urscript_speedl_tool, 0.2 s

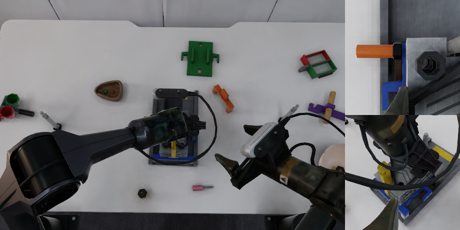R 142 608 182, -58 59 56, 72 6 69, 93. L 6 746 279, 2 94 35, 100 -2 -2, 79. Camera 858, 0 92 38, 100 0 0

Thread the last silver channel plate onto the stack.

speedl(in_tool([0.000, 0.000, 0.000, 0.00, 0.00, 0.00]), a=5) # right
rq_move(16) # right
speedl(in_tool([0.004, 0.001, 0.000, 0.00, 0.00, 0.00]), a=5) # left
rq_move(157) # left
